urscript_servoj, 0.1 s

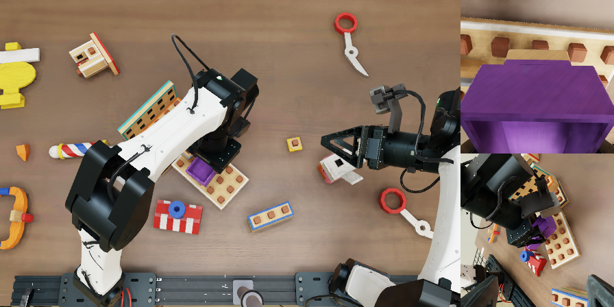R joints -22 79 71 -84 -61 -32, 253 -192 258, 32 81 -50, 30 -59 -75, 65. L joints -38 118 94 -79 2 0, 263 36 85, -20 10 -97, -60 -80 4, 52. Camera 32 -2 896, 29 -1 -96, 0 -100 1
servoj([-0.3891, 1.3703, 1.2308, -1.4626, -1.0569, -0.5509]) # right
rq_move(82) # right
servoj([-0.6551, 2.0524, 1.6375, -1.3787, 0.0404, -0.0006]) # left
rq_move(117) # left

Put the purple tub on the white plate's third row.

servoj([-0.6679, 2.0718, 1.6216, -1.3781, 0.0198, 0.0183]) # left
rq_move(160) # left
